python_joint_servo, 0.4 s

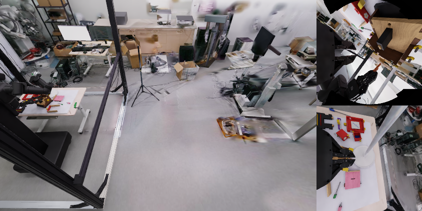R joints -45 -31 55 -101 -122 30 -80, 483 -57 215, 37 11 -92, -7 -99 -15, 7. L joints -64 24 -133 -114 -159 -25 -68, 314 -90 184, 70 -70 -13, 48 34 81, 24. Camera -1253 -1711 1713, 67 -1 -74, -2 -100 0
right.servo_j([-0.793, -0.545, 0.956, -1.766, -2.128, 0.525, -1.388])
right.gripper.move(0.007)
left.servo_j([-1.115, 0.423, -2.325, -1.988, -2.779, -0.429, -1.187])
left.gripper.move(0.024)

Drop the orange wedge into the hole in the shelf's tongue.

right.servo_j([-0.835, -0.463, 1.059, -1.650, -2.141, 0.385, -1.458])
right.gripper.move(0.000)
left.servo_j([-1.169, 0.348, -2.340, -1.925, -2.786, -0.500, -1.119])
